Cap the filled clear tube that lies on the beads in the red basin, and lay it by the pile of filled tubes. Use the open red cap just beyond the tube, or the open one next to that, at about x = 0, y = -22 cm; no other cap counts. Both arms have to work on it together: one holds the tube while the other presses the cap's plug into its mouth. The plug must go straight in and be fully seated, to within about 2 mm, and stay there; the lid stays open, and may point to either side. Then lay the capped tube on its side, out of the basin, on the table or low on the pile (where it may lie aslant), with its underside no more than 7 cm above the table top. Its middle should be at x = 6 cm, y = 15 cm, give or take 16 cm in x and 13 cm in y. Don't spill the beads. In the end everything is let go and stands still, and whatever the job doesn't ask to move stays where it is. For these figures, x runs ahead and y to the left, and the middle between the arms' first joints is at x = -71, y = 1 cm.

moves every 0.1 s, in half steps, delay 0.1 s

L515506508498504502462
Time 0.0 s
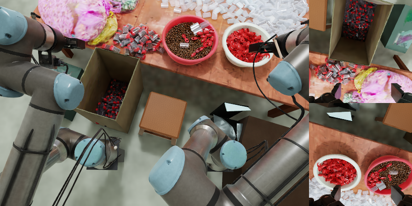C573 R603647348501588548400500502088 L421647353501588548400498506087

L528512515498510502462
L566528537495522507462
L600540556493534509490
L632556572489546511479
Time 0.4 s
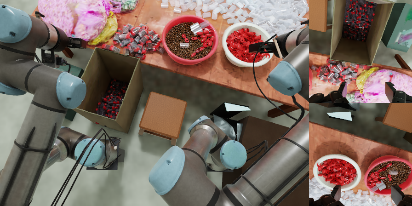C573 R603647348501588548400500502088 L425648355502588547401497510063

L654564582487552513495
L666570587488556515500
L672572590488558515500
L677574592488560515500
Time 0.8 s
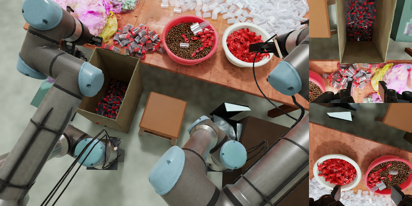C573 R603647348501588548400500502088 L442655365506591542405493530049

L677576592488560515500
L676578590488560515500
L676580590488560515500
L678582588488560515500
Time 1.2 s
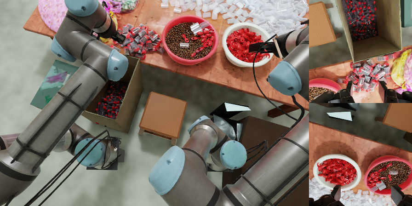C573 R603647348501588548400500502088 L463664376509593535416489553049

L678584586488562515500
L678586586486562516500
L676588584486562516500
L676592582486560516500
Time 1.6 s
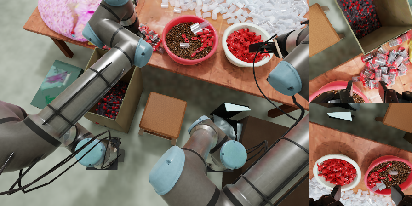C573 R603647348501588548400500502088 L484674386511596527433487573049

L675594580488560515500
L675598578488560515500
L675600576488560515500
L673604572486560516500
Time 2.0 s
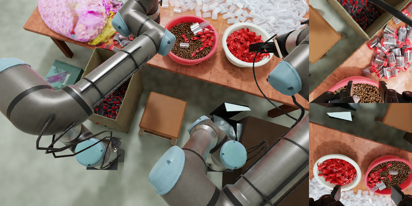C573 R603647348501588548400500502088 L505685396510598519454488588049

L672606570486560516500
L670610566486560516500
L670614563486560516500
L665616559485560514500
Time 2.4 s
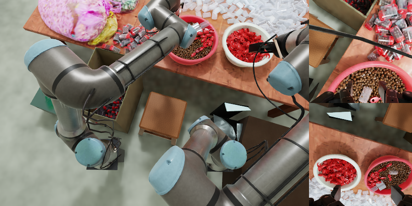C573 R603647348501588548400500502088 L525698405508599510478491597049

L662620553485560514500
L646612545487554513500
L629604537489548511500
L599582526493538509500
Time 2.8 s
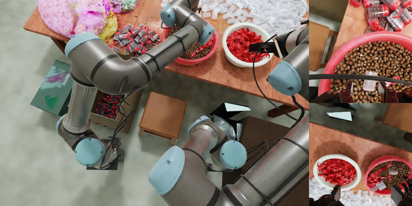C573 R603647348501588548400500502088 L545711411503600503502497600049

L574564518495528507500
L547542511496518504500
L527526507498510502500
L514514503498506502500
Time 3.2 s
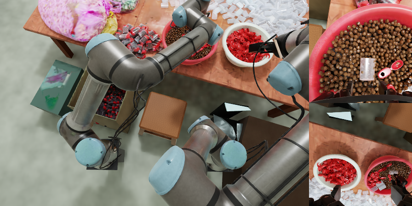C573 R603647348501588548400500502088 L554720414501600500515499599049

L506506501
L504504500
hold
hold
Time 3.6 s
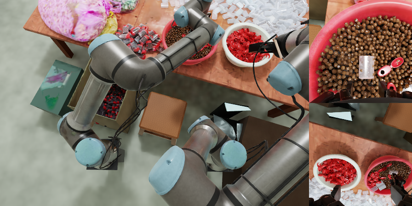C573 R603647348501588548400500502088 L556721414500600500517500599049

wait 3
L488506505492500497500
L477512510481502494500
L458528519465504488500
L442542524452506483500
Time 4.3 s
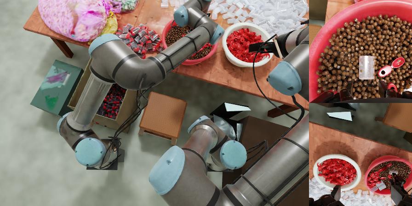C573 R603647348501588548400500502088 L555722415501600497518503598049

L446550520450506483500
L453554513452506483500
L466552506465504488500
L480548498477502492500
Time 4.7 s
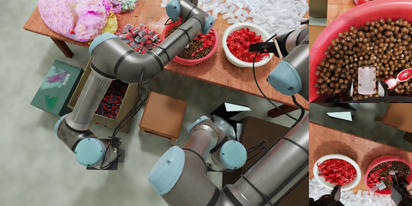C573 R603647348501588548400500502088 L549727417507597477521521595049

L489540495487500495500
L495532494494500497500
L497524494
L497520494
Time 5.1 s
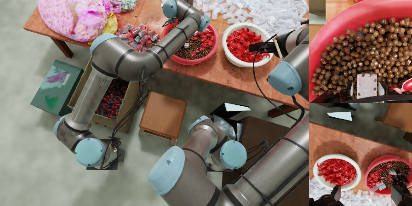C573 R603647348501588548400500502088 L547732416509595470523527593049

L498514496
L498508498
L498504498
hold
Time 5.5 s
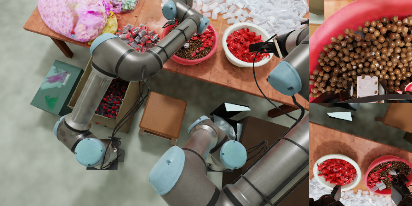C573 R603647348501588548400500502088 L547734416509595470523528593049

hold
R500500500500500500460 L498500500500500500460
R500500500500500500460 L498498500500500500460
R500500500500500500460 L500496502500500500460
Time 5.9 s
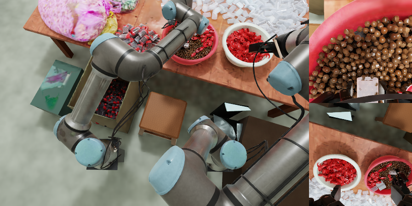C573 R603647348501588548400500502087 L547735416509595469523528593049

hold
R500500500500500500461 L500498502500500500463
R500500500500500500476 L502498502502500500463
R500500500500500500485 L502500500500500500463
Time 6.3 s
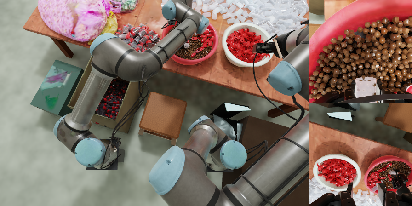C573 R603647348501588548400500502047 L547734416509595469523528593037

R500500500500500500485 L500500500
hold
hold
hold
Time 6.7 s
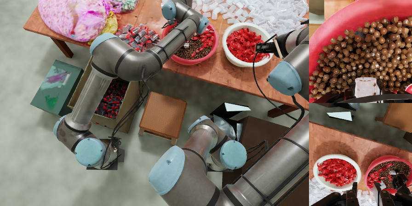C573 R603647348501588548400500502032 L547734416509595469523528593037

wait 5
L500488500
L500476500
R493508513498498498500 L498462500514522501490
R487516528496498498500 L496450500526542499490
R471540563487494495500 L494442501542566498490
R456560595481492494500 L492442499552584499490
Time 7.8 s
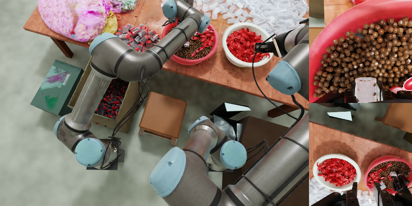C573 R603648349501588547400500502032 L547731416507596473530524593037

R441580625475488491500 L490440497558594498490
R431592644473486489500 L488440497562600497490
R424600655470486487500 L483442494562604499490
R418606659470486487500 L479442492564604499490
